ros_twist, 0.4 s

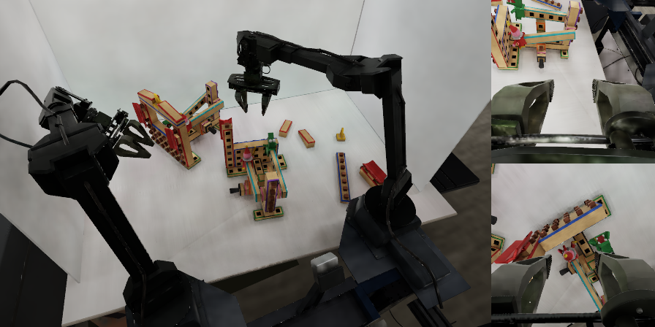R 423 -100 255, -5 -4 -100, -67 -74 6, 50. L 326 235 312, -38 -69 -62, -92 30 24, 44. Camera -220 190 828, 60 -24 -76, -38 -92 -1

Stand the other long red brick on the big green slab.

right_twist: {linear: {x: -0.092, y: -0.217, z: -0.096}, angular: {x: -0.31, y: 0.21, z: -1.27}}
right_gripper: {position: 0.050}
left_twist: {linear: {x: 0.000, y: 0.000, z: 0.000}, angular: {x: 0.00, y: 0.00, z: 0.00}}
left_gripper: {position: 0.044}
